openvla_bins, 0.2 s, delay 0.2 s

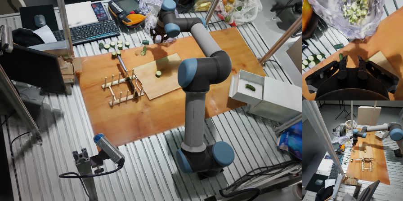R 43 -381 1605, -18 42 89, 96 28 6, 34. Camera 1348, 16 -44 -88

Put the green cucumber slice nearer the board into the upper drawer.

126 128 128 128 127 127 103
